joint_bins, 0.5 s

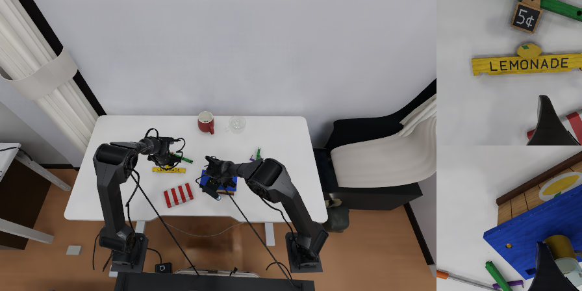R joints 50 129 -76 -23 42 -75, 288 -29 102, 21 -15 -97, 59 81 0, 32. L joints -12 120 -61 7 26 -17, 367 226 110, 16 -2 -99, -6 -100 1, 29. Camera -135 -16 1090, 52 1 -85, 1 -100 -1

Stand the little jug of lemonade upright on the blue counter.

128 131 130 126 123 131 0 128 128 128 128 128 128 76
